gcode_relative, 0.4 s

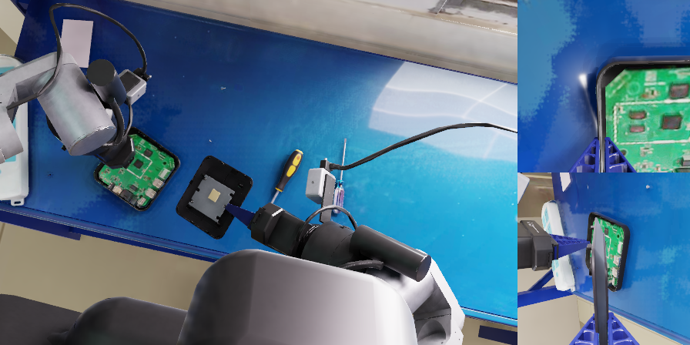R 230 67 122, 32 80 -51, -7 -52 -85, 8. L 290 295 20, 0 0 -100, -39 -92 0, 6. Camera 129 8 1139, 16 3 -99, 21 -98 0

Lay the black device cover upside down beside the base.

T1 G91 G1 X-1.9 Y6.1 Z-47.9 A1.5 B4.8 C-7.4 S0.0
T2 G91 G1 X0.2 Y0.3 Z0.2 A0.0 B0.0 C0.0 S0.0
